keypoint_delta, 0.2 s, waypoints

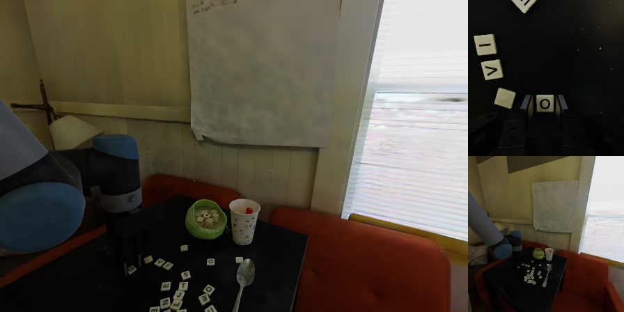R -229 379 382, 0 100 0, -55 0 -84, 25. Camera 400, 1 26 96, 100 -4 0

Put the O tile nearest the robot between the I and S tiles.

R500501499486500480513500522
